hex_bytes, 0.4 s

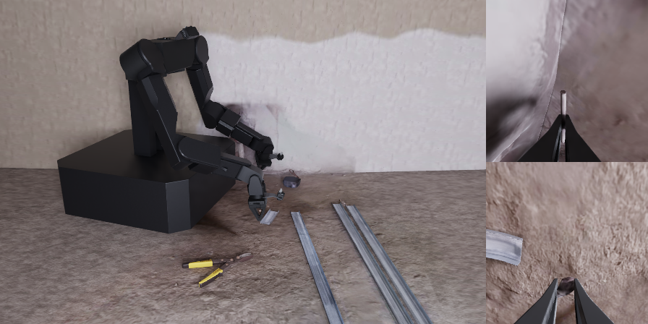R 65 807 1578, 10 99 -4, -13 -2 -99, 17. L 90 834 2174, -17 91 36, 19 39 -90, 4. Camera 878, 0 34 94, 100 0 0

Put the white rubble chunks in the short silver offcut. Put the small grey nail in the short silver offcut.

8E055582480B8D5876FFF8007F18037FC8047F7FFF
